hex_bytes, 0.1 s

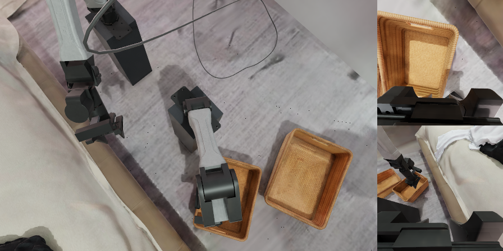R -245 775 136, 25 68 -69, -95 2 -32, 55. L 84 1064 -27, 2 100 -5, -99 3 12, 47. Camera 1252, 0 97 22, 100 0 0

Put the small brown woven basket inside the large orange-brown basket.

8008008008008008004467FC81F8007F080585D5DE
